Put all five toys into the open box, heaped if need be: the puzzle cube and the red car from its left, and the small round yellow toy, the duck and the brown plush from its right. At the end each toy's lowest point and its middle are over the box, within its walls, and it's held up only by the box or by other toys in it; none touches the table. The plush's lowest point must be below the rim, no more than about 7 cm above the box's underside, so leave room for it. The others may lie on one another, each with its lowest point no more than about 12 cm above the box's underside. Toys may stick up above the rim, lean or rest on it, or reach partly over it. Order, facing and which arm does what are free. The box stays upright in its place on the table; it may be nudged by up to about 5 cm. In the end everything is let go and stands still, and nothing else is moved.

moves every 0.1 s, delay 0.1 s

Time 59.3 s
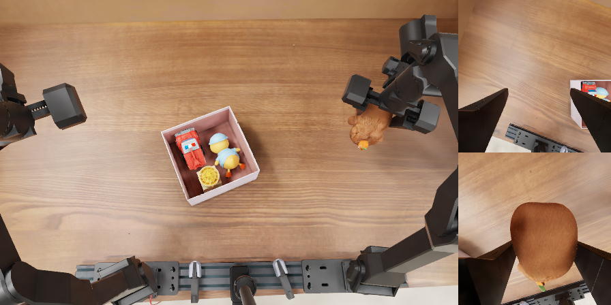C572 R582656328499600502593502464060 L421619305485593533592501539085

R407498512500474500490
R406500502500474500490
R409501493500475500490
R413502484500477500490
R421502478500479500490
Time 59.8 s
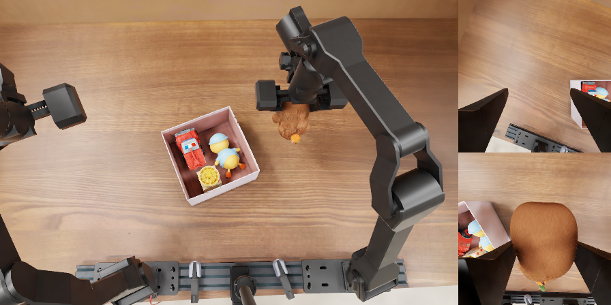C572 R536656330498600501600502509060 L421619305485593533592501539085

R430502473500481500490
R441502473500484500490
R453502475500487500490
R467502481500490500490
R481501488500494500490
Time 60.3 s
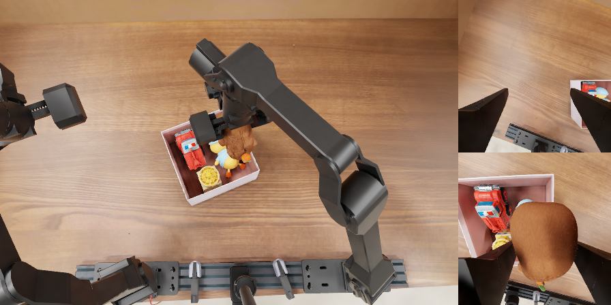C572 R505657318498600500593502537060 L421619305485593533592501539085

R493501495
hold
hold
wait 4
R499506500501496500490
R498511500501492500490
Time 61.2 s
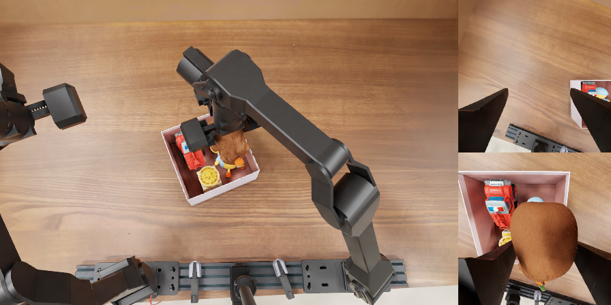C572 R502657316498600500591502541060 L421619305485593533592501539085

R498515500500490499490
R498513500500491499490
R499514500500495500490
R499515500
R499511500
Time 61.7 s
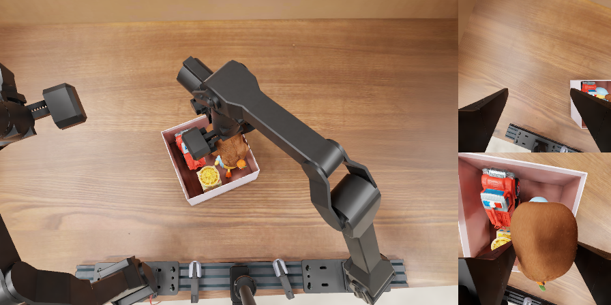C572 R501664316498600500585501552060 L421619305485593533592501539085

R500510501
R499512501
R500510500
R500506500500500500521
R500502500500500500521
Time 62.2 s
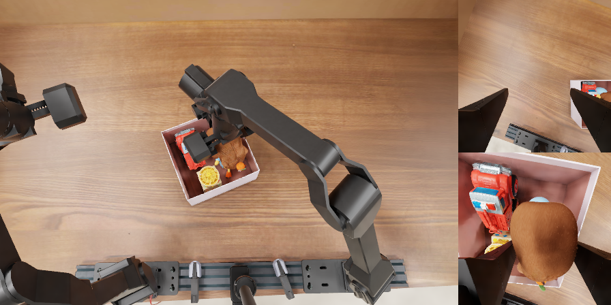C572 R501670316498600500585501552062 L421619305485593533592501539085

R500501500500500499515
hold
R500490500
R501479500
R500472499500500501506
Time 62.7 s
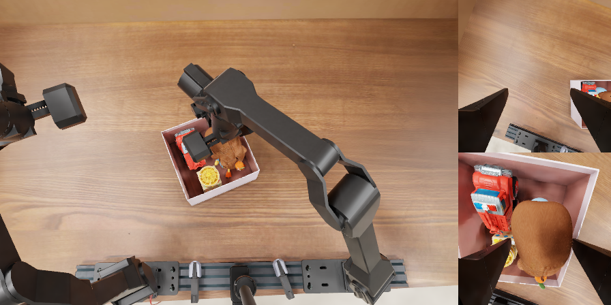C572 R501667316498600500585501552080 L421619305485593533592501539085

R500472499500500501506
R509464498504500503500
R518455497507500506500
R529455496508500506500
R534458496507500505500
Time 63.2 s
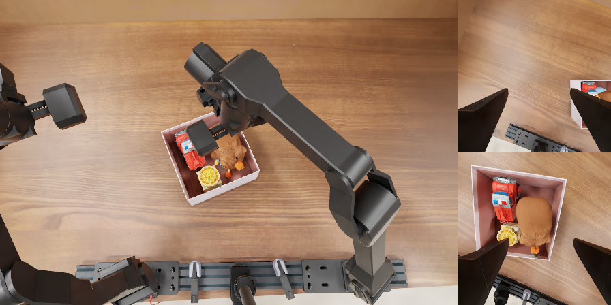C572 R506649315493600506586503552086 L421619305485593533592501539085

R541466494506500503500
R544470494506500503500
R545471493507500502500
R544470495508500502500
R526481497505500501500
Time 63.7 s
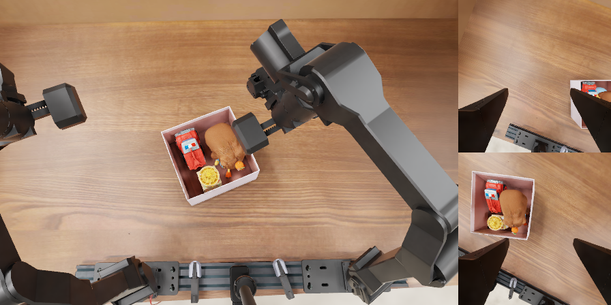C572 R527632312487597518586502551086 L421619305485593533592501539085

R508493498
hold
hold
hold
hold
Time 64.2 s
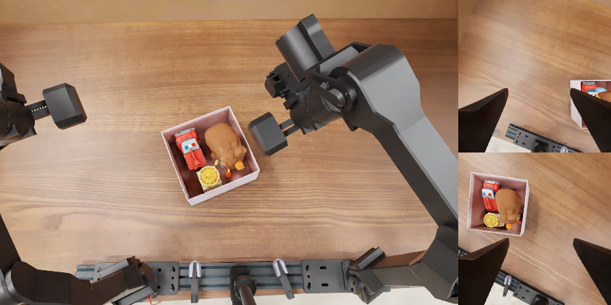C572 R531629312486597521585501552086 L421619305485593533592501539085

hold
hold
hold
hold
hold
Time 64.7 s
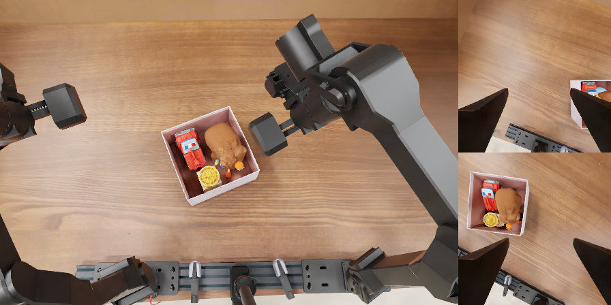C572 R531629312486597521585501552086 L421619305485593533592501539085

hold
hold
hold
hold
hold
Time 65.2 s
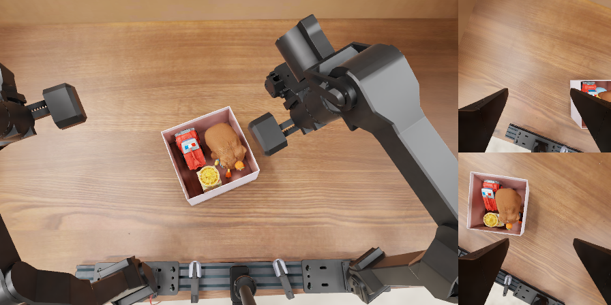C572 R531629312486597521585501552086 L421619305485593533592501539085

done
